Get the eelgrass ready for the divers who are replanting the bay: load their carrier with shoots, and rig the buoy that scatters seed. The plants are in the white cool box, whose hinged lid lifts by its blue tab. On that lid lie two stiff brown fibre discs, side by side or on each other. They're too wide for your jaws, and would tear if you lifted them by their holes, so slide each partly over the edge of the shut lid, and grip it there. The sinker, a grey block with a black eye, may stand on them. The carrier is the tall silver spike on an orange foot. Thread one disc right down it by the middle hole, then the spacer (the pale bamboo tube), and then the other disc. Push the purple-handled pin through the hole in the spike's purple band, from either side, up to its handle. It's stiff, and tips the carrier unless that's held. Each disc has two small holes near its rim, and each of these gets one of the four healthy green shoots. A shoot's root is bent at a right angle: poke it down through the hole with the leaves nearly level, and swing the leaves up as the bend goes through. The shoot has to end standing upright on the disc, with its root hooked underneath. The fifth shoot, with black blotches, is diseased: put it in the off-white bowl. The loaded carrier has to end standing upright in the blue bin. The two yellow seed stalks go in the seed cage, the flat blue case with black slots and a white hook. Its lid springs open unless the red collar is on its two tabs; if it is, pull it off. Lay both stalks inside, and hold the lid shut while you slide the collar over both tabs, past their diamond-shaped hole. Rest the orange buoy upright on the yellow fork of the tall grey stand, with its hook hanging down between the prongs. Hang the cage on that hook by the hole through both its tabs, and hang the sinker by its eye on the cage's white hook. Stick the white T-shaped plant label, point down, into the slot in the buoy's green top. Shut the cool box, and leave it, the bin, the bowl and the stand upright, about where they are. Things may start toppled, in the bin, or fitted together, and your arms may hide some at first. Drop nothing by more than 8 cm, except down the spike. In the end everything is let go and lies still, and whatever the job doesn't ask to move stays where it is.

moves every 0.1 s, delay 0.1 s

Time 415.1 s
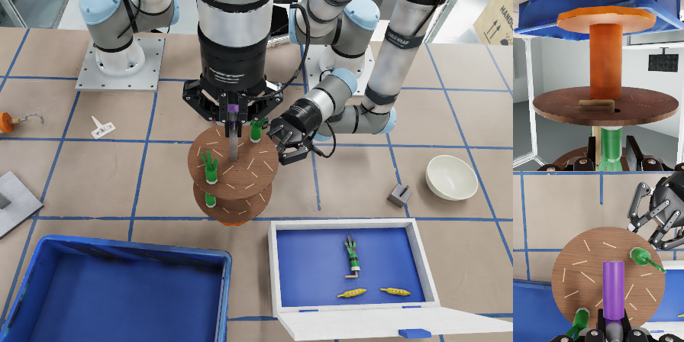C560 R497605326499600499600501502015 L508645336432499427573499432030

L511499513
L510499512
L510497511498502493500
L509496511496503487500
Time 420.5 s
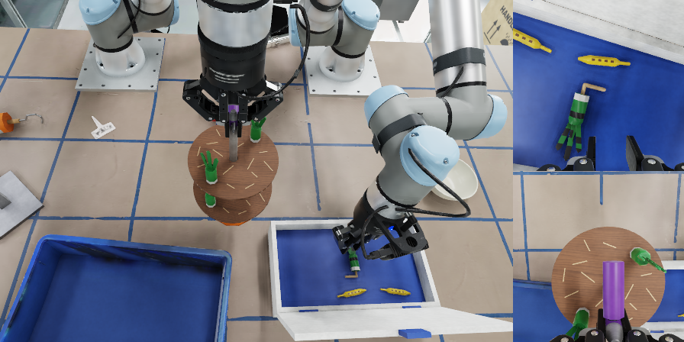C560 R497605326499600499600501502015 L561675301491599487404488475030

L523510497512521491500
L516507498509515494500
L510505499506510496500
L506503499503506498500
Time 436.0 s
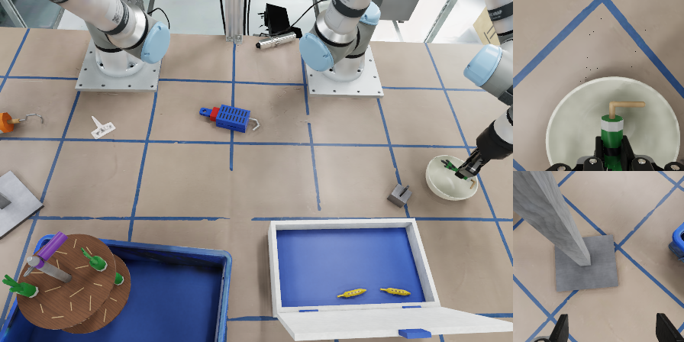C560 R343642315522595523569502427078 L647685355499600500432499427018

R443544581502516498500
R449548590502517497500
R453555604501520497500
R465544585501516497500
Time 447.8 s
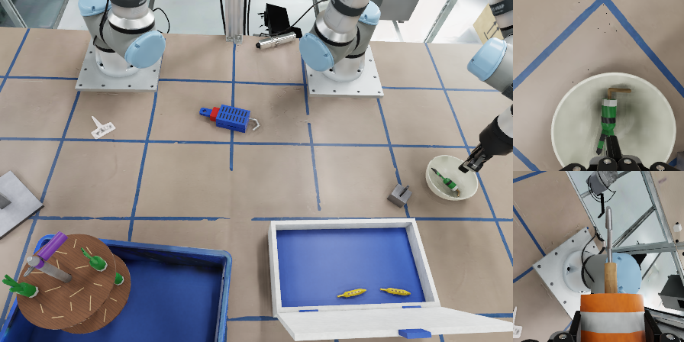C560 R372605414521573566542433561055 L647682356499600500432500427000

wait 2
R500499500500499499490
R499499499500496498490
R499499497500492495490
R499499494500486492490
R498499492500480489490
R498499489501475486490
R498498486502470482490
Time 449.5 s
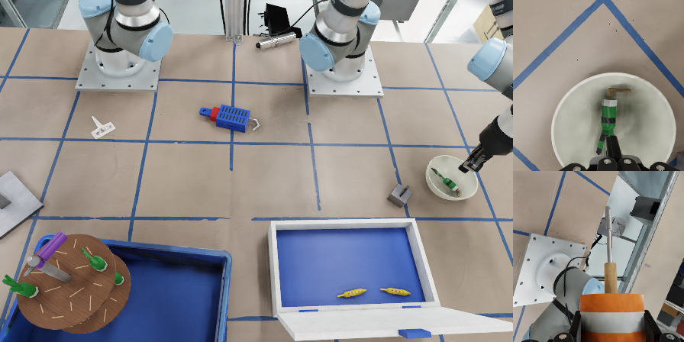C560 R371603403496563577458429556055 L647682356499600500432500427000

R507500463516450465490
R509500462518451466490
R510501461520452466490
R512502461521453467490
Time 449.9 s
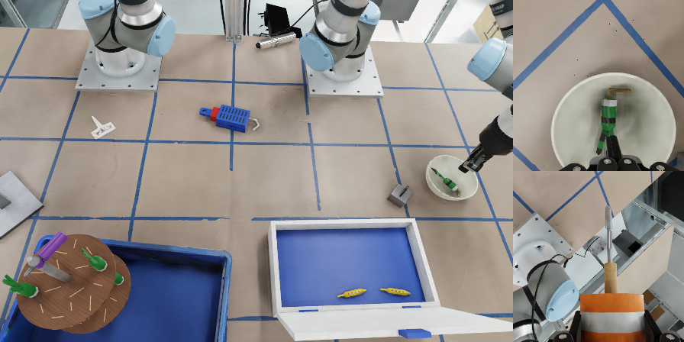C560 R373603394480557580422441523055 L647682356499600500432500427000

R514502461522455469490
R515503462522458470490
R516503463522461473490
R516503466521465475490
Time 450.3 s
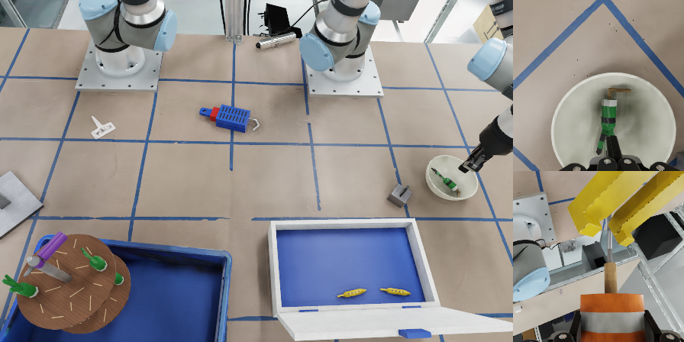C560 R376603385464551579409464482055 L647682356499600500432500427000

R516503469520468478490
R515503472519472481490
R513503477516477484490
R511503481514482488490
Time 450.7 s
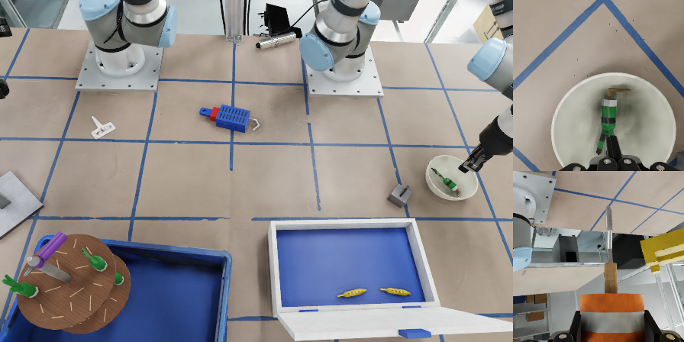C560 R380603378452546575413487453055 L647682356499600500432500427000

R508503486510487491490
R505502491507492494490
R503501495504495497490
R501501497502497498490
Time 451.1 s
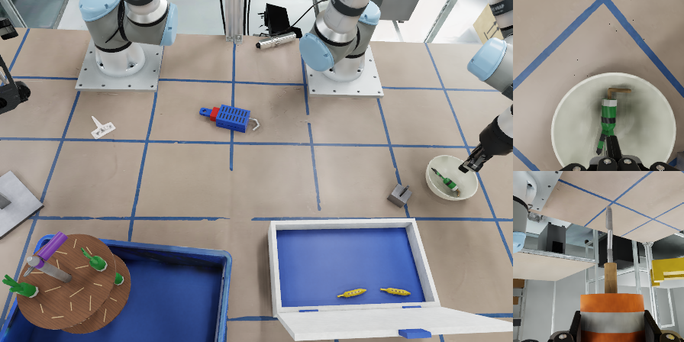C560 R382604374447544573419498442055 L647682356499600500432500427000

hold
hold
hold
hold
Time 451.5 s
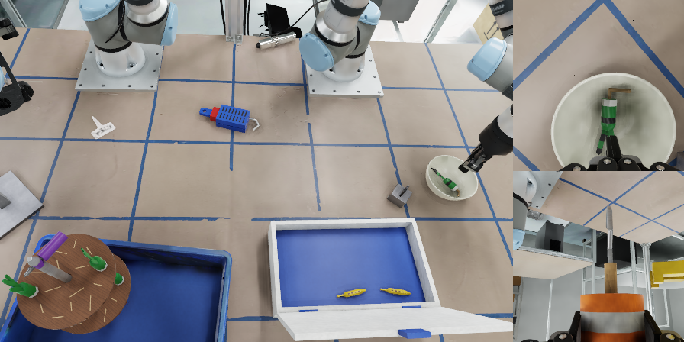C560 R382604373446543572420500440055 L647682356499600500432500427000

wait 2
R497501496
R493502492
R489503488
R486503485
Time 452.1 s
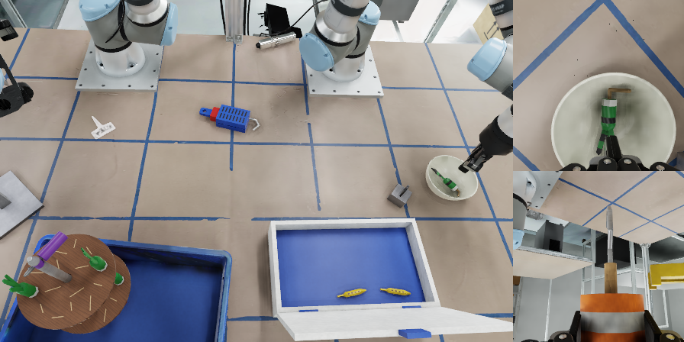C560 R381604373446543572420500440055 L647682356499600500432500427000

R485502484
R485502483501501501490
R485501483
R486501483
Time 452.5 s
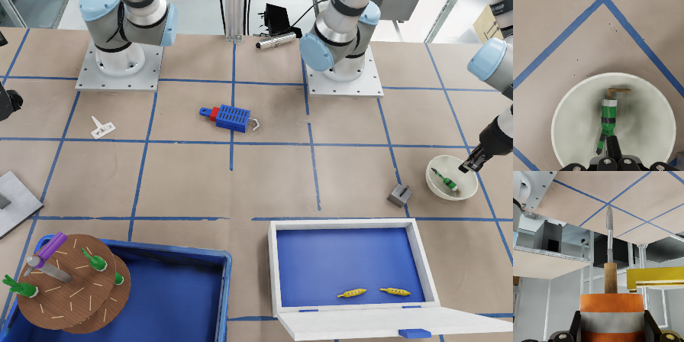C560 R378605369446543572420500440055 L647682356499600500432500427000

R486500484
R486500484
R487500484
R487499484
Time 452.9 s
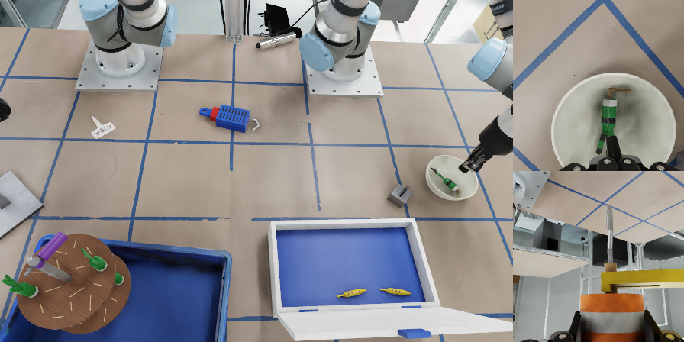C560 R375605365446542573420500440055 L647682356499600500432500427000

R487499485
R487499485
R489501487
R491503489
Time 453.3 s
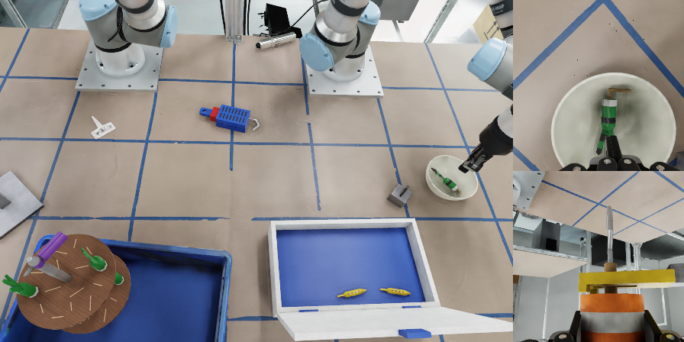C560 R372605361446542573420500440055 L647682356499600500432500427000

R493506493
R495507495
R497506497
R498505498
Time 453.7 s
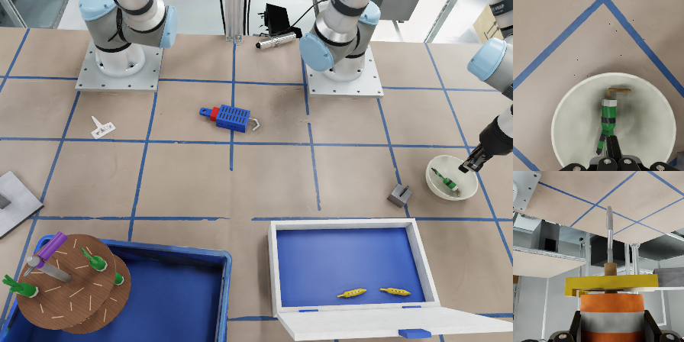C560 R370606359446542573420500441055 L647682356499600500432500427000

R499503499
hold
R500501500500500500520
R500500500500500500520
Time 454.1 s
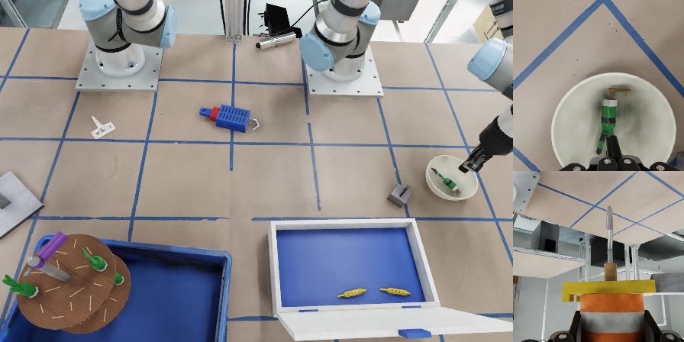C560 R370607359446542573420500441055 L647682356499600500432500427000

R500500500500500500520
R500500500500500500520
R500500500500500500520
R500499501500500500507
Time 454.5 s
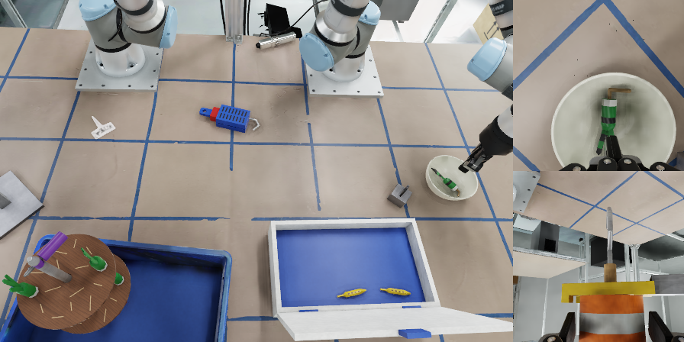C560 R370607359446542573420500440071 L647682356499600500432500427000

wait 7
R503497496
R506496492
R506496491
R508496489
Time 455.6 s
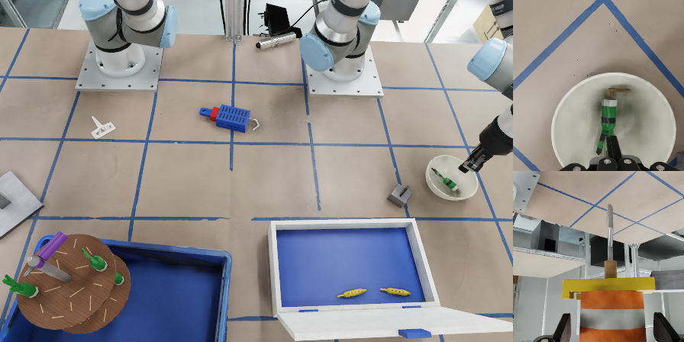C560 R370606359446542573420500440075 L647682356499600500432500427000

R509495488
R509495488
R510494487
R511492486
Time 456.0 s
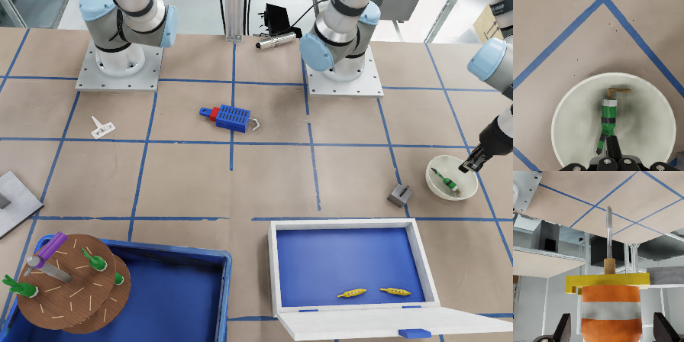C560 R372605356446542573420500440075 L647682356499600500432500427000

R511490485
R511488485
R511486486
R511484487
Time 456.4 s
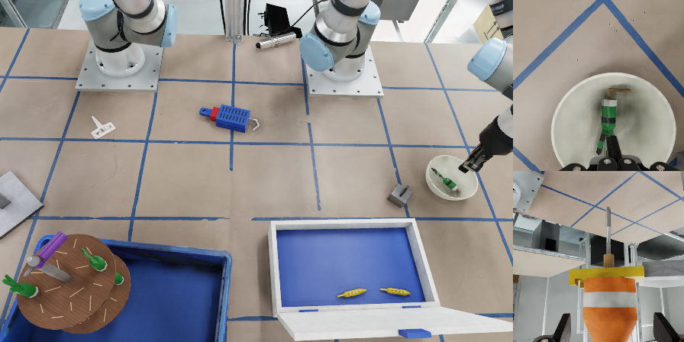C560 R374602353446542573420500440075 L647682356499600500432500427000

R508488490
R506492493
R503496495
R502499497
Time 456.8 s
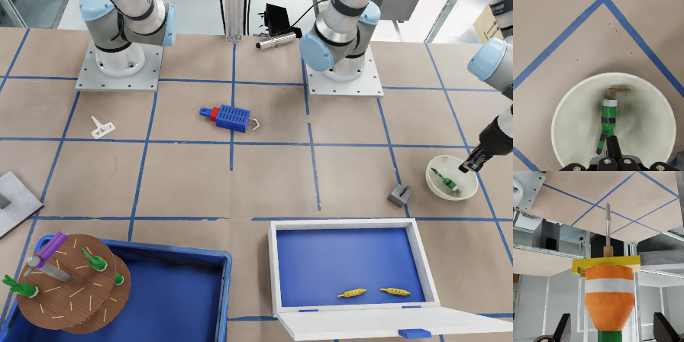C560 R376599351446542573420500440075 L647682356499600500432500427000

R501500498
R501501498
R501501499
R501502499
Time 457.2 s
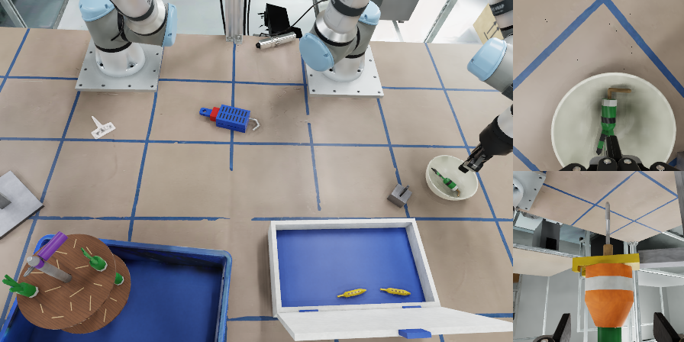C560 R376598350446542573420500440075 L647682356499600500432500427000

R501502499
R501502499
R501502499
R501502499
R501502499
R501502499
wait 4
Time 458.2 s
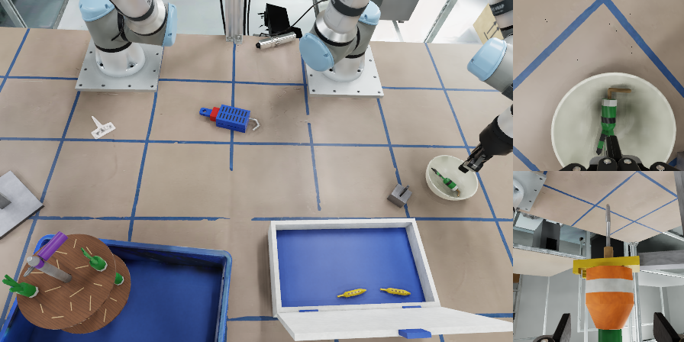C560 R376599350446542573420500441075 L647682356499600500432500427000

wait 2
R501501500498501500500
R505505500495502502500
R512513501490505505500
R520522503484509509500
R528531504478512513500
R536540506472516516500
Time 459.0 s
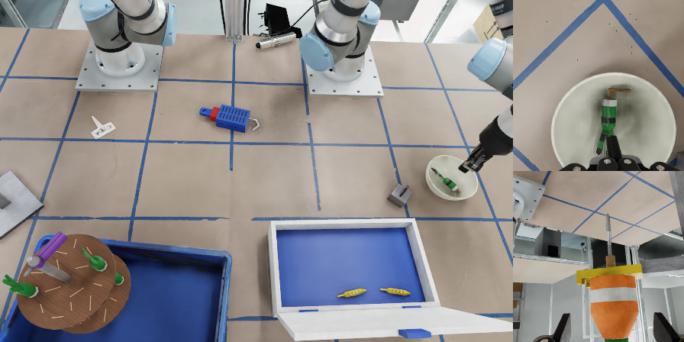C560 R379602350447545572418493444075 L647682356499600500432500427000

R543548507467520518500
R548555509464524519500
R552560510461527519500
R555564512460529519500
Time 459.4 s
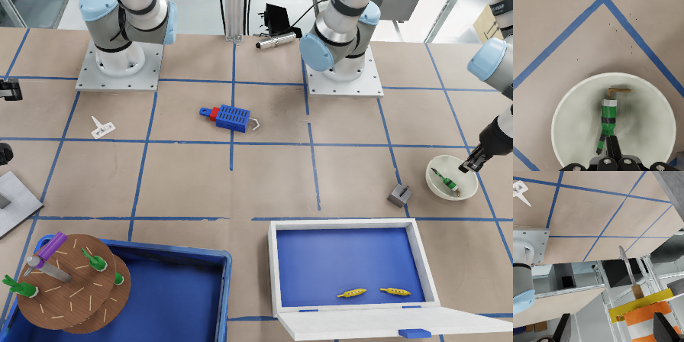C560 R388613351451555567413469462075 L647682356499600500432500427000

R556565514460530518500
R556565515461531516500
R554562516463531514500
R551558517466530511500
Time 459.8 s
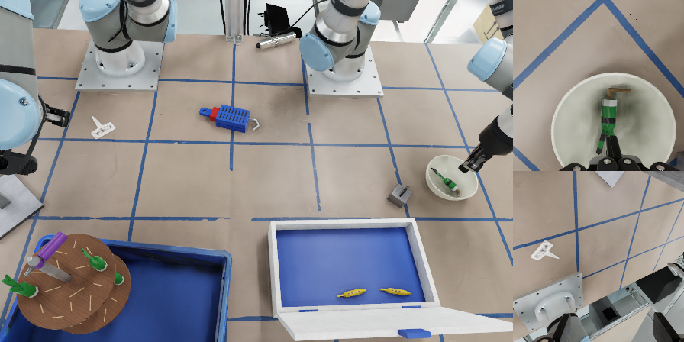C560 R402629354456569558415448497075 L647682356499600500432500427000

R546553516469528509500
R540545515474525507500
R533537513479521505500
R524526510484516503500
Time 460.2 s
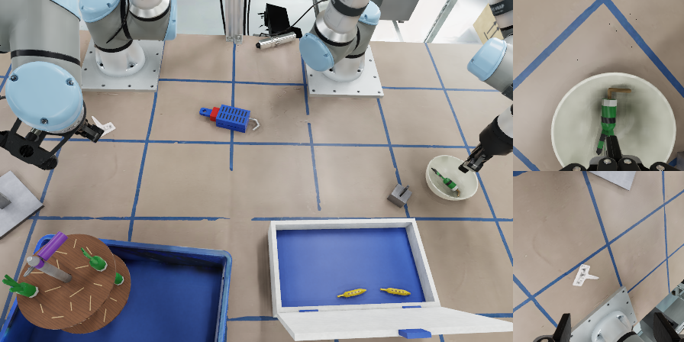C560 R413642357462579548423444531075 L647682356499600500432500427000

R516516507490510502500
R509509504494506501500
R505504502497503501500
R502501501
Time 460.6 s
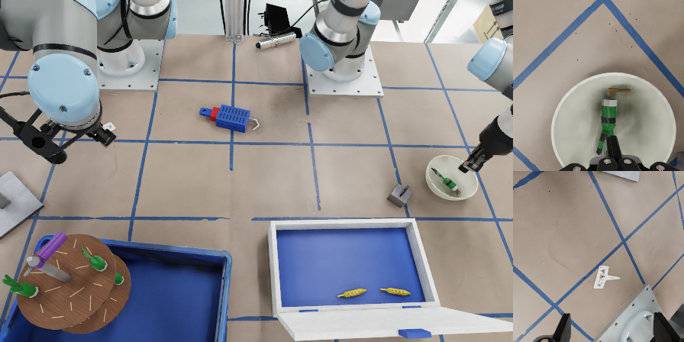C560 R417647359465583544428446544075 L647682356499600500432500427000

hold
hold
R499501501499502500500
R495505505496507500500
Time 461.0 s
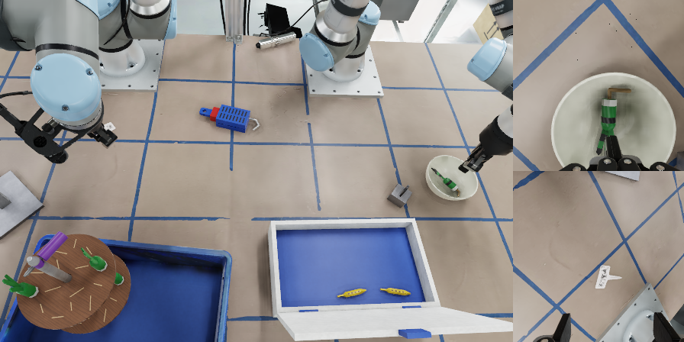C560 R418648359465583543429446545075 L647682356499600500432500427000

R488513510492514501500
R481521516488524502500
R474531523483533503500
R469539530480543504500
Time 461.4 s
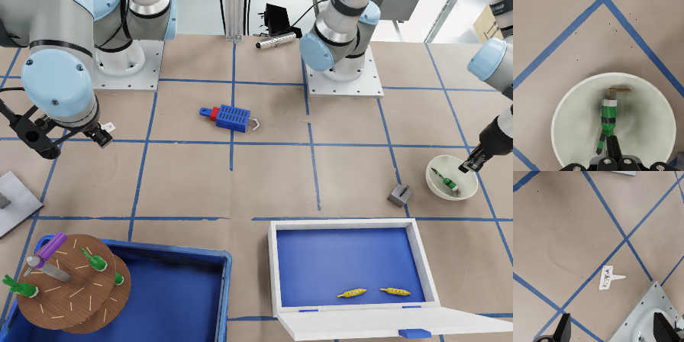C560 R416650361469585542434449555075 L647682356499600500432500427000

R466547537477551505500
R466554543475558505500
R467559548474563505500
R471563551473566505500
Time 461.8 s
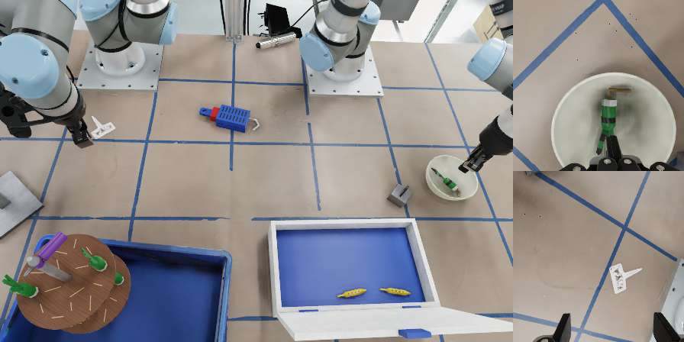C560 R408661370481591536465459584075 L647682356499600500432500427000

R475564552474567504500
R480565552475567504500
R486563550476565503500
R491559547478561502500
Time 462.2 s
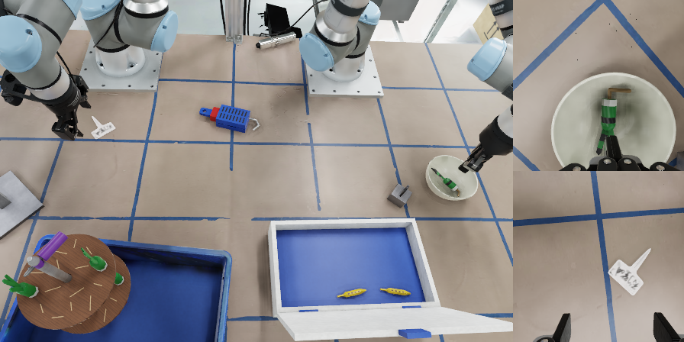C560 R401676382493597522518480596075 L647682356499600500432500427000

R495554542480556501500
R498547536483549500500
R500538529486540499500
R501528521490529499500
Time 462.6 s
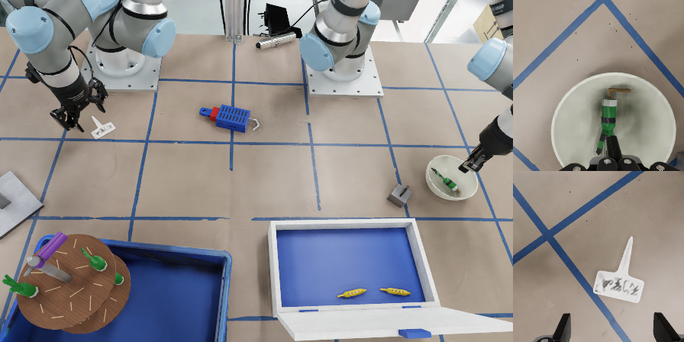C560 R400689393499600507561496579075 L647682356499600500432500427000

R501518513493518499500
R501511508496510500500
R500506504498505500500
R500503502
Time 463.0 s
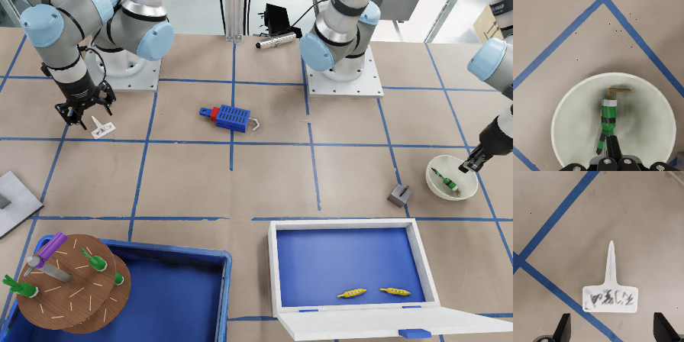C560 R400694397500600500575500567075 L647682356499600500432500427000

hold
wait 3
R500505500
R500510499
R500515500
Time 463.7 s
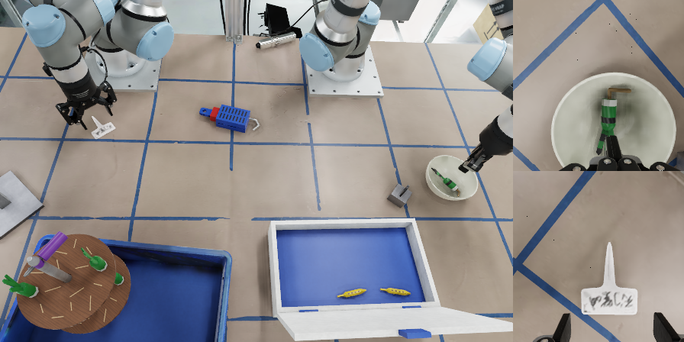C560 R400695397500600499576501565075 L647682356499600500432500427000

R500518500
R500520500
R500521500
R501520500
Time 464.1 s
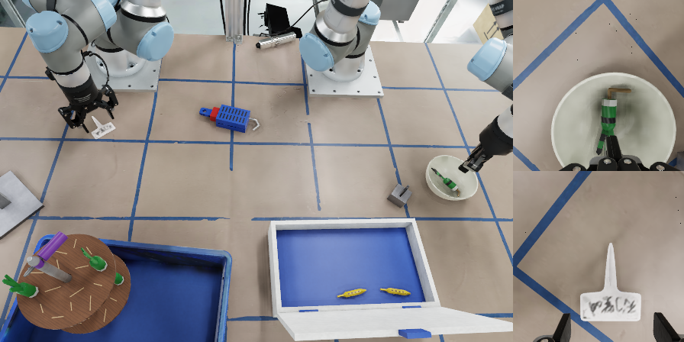C560 R400699397500600499576501565075 L647682356499600500432500427000

R501520500
R501517500
R501516500
R501511500
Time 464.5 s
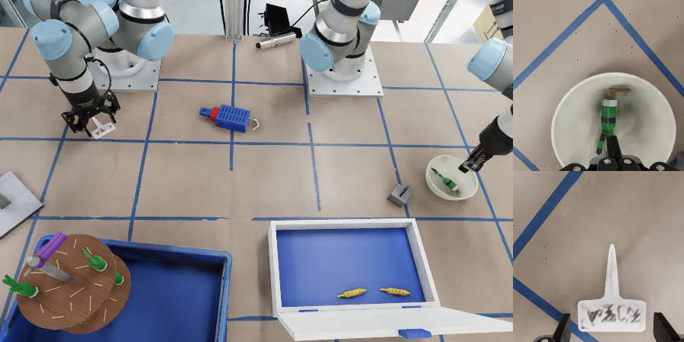C560 R400704397500600499576501565075 L647682356499600500432500427000

R500507500
R500504500
R500502500
R500501500500500500460
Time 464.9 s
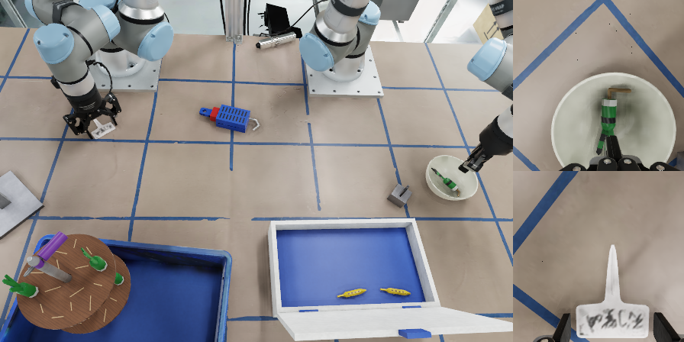C560 R400706397500600499576501565075 L647682356499600500432500427000

R500501500500500500460
R500501500500500500460
hold
R500500500500500500460
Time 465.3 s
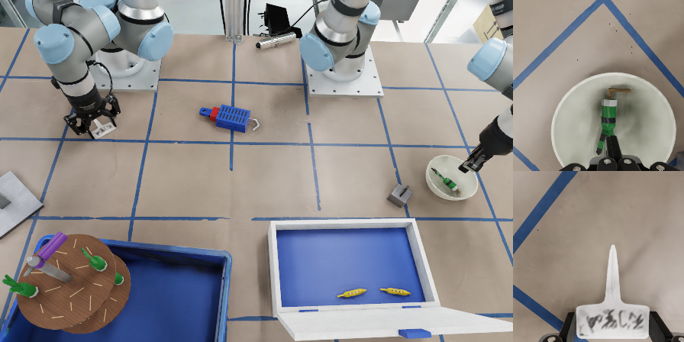C560 R400706397500600499576501565065 L647682356499600500432500427000

R500500500500500500460
R500500499500500500460
R499500499500500500460
hold
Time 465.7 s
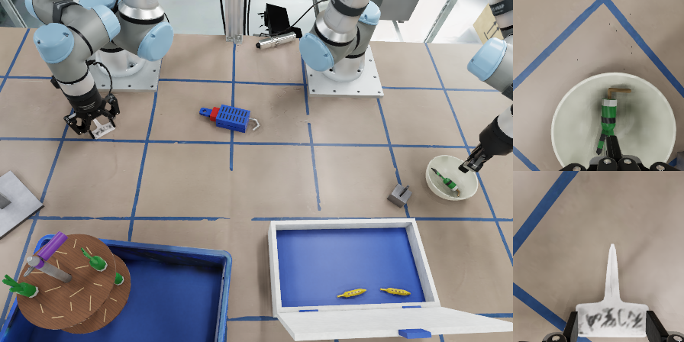C560 R400706397500600499576501565062 L647682356499600500432500427000

hold
R500494499
R500488500
R500483500
R500479500
R500477500
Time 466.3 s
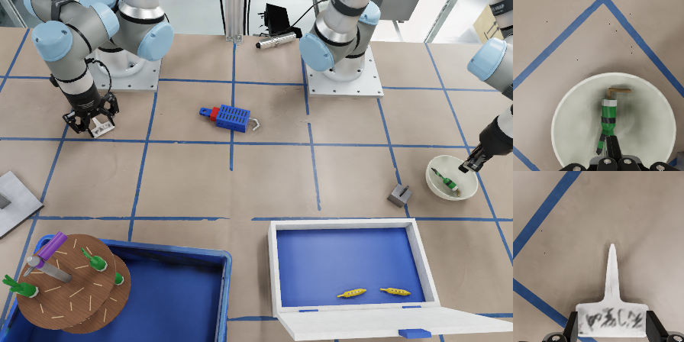C560 R400704397500600499576501565062 L647682356499600500432500427000

R500476500
R500481500
R500487500
R500492499
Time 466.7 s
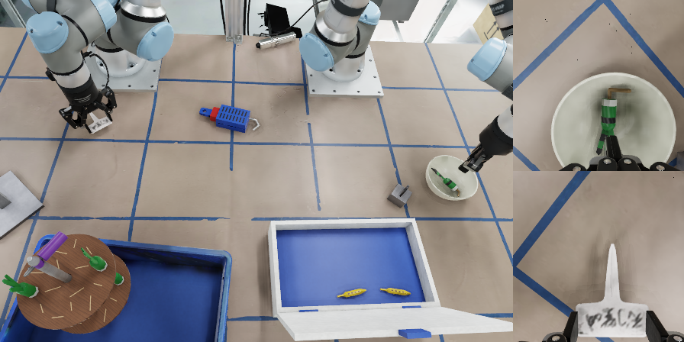C560 R400698397500600499576501565062 L647682356499600500432500427000

R500496499
R500498499
hold
hold
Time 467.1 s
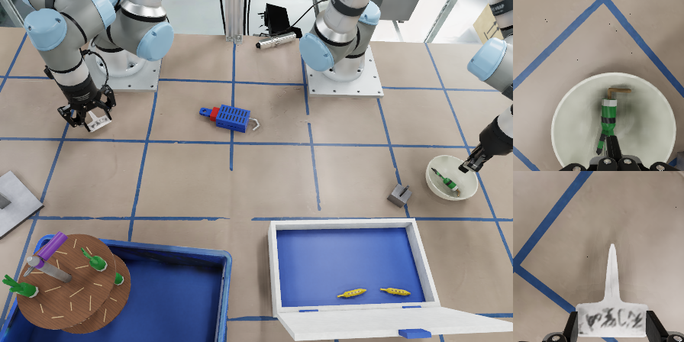C560 R400697397500600499576501565062 L647682356499600500432500427000

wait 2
R499498500501499498490
R498496499502499496490
R496493499503498493490
R494489499504498489490
R493485498505498485490
R492479498505498482490
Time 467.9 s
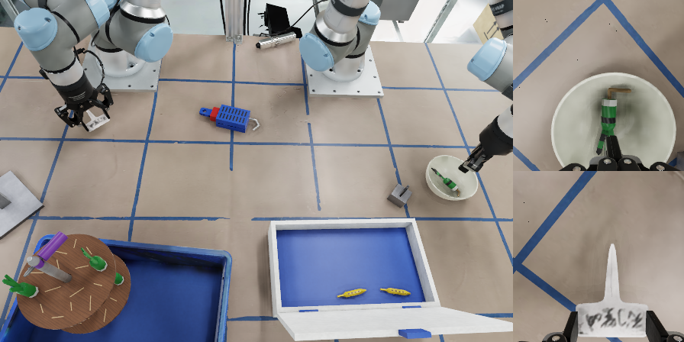C560 R399695396505600501575496566062 L647682356499600500432500427000

R491473497504498479490
R490466496502498476490
R488459495500499473490
R487451494497500471490
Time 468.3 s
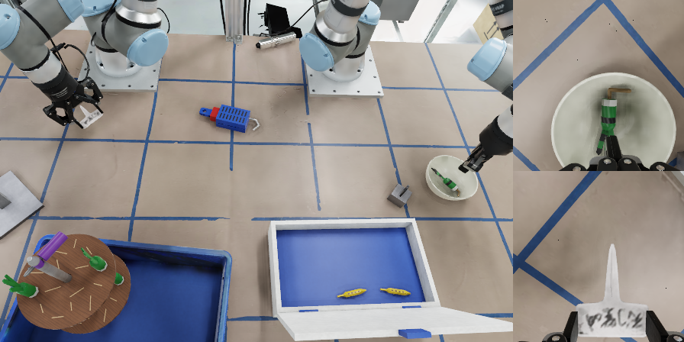C560 R397690396521598505572481567062 L647682356499600500432500427000

R486443493494502470490
R484436491490503469490
R482428489487505469490
R479422487483507470490
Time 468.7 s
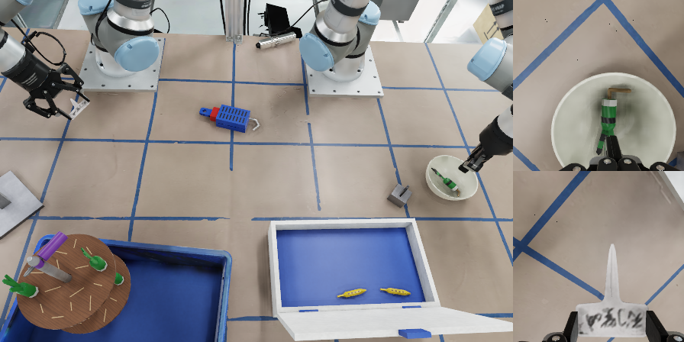C560 R394677394545589501565467568062 L647682356499600500432500427000

R476416486480509471490
R473412485478512473490
R470410485476514476490
R467409485475515478490
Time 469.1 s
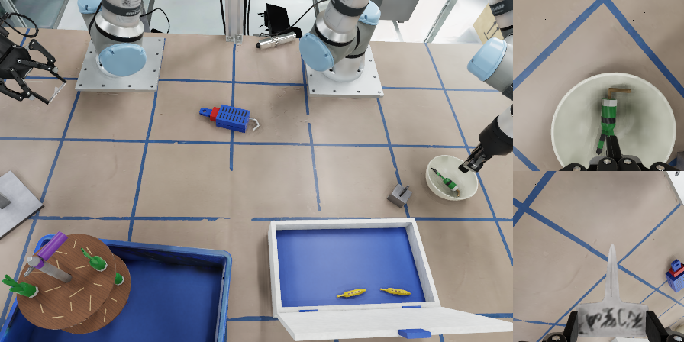C560 R389658391565575485561462569062 L647682356499600500432500427000

R464410486475516481490
R463413487475517484490
R462418489477517487490
R463425491478517490490
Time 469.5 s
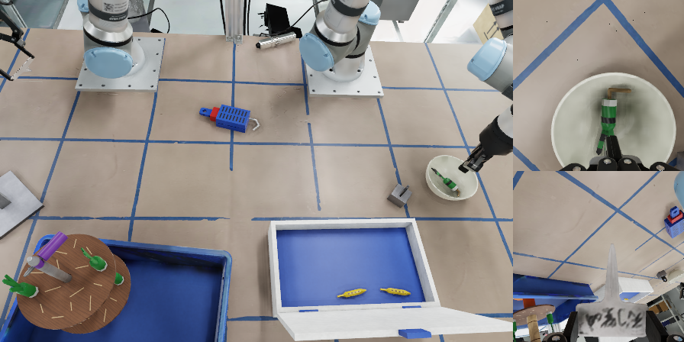C560 R381636388572558462564466569062 L647682356499600500432500427000

R465433493481516492490
R469443495484515494490
R475454497487512496490
R481467498490509498490
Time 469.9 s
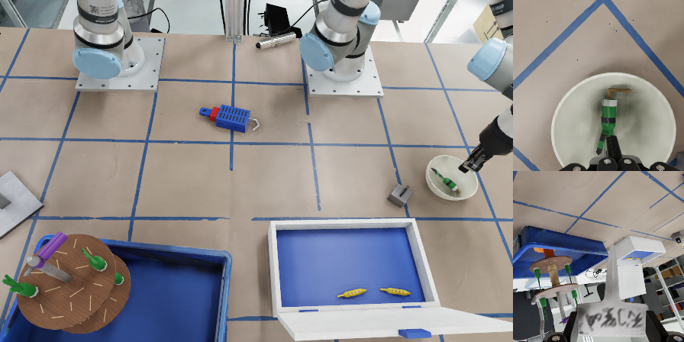C560 R373620386570545444570472565062 L647682356499600500432500427000

R488479499494506499490
R492488499496503499490
R496494500
R498497500
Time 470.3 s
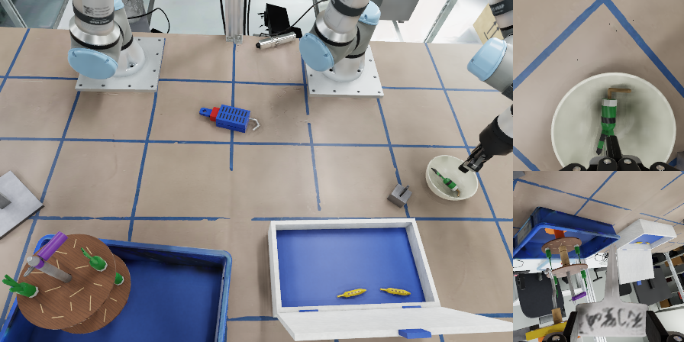C560 R369613385567540438574475563062 L647682356499600500432500427000

hold
hold
R499496498499500500490
R501486493495500499490
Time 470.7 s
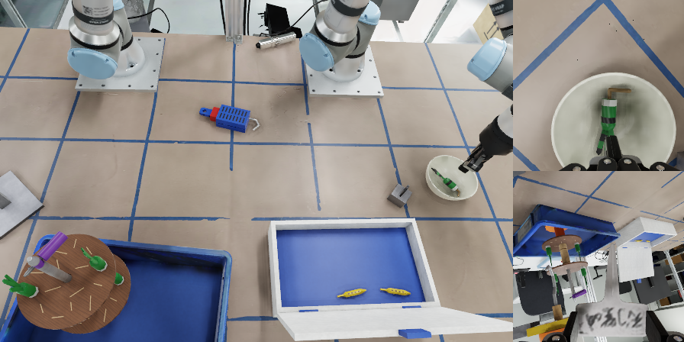C560 R369613385567539437574475563062 L647682356499600500432500427000

R502470485489500498490
R503451477483500496490
R503434469477501495490
R501420463474503495490
